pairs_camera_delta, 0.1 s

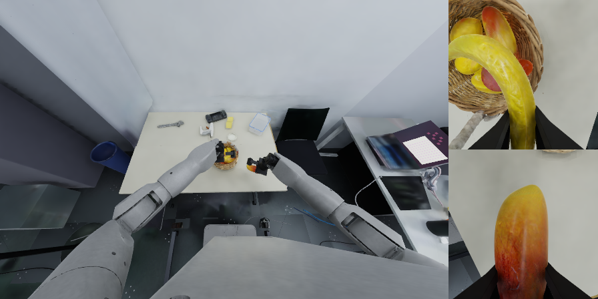R 225 140 910, -20 39 90, 29 -85 44, 36. L -30 64 899, 5 38 92, 0 92 -38, 24. Base. Camera 973, 0 -51 -86

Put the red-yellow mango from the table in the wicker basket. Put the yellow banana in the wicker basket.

R: position x=+0 y=+1 z=+0 rotation rx=-0.1 ry=+0.1 rz=+0.0 grip=-9 | L: position x=-1 y=+1 z=+1 rotation rx=-0.2 ry=-0.1 rz=-0.1 grip=-13
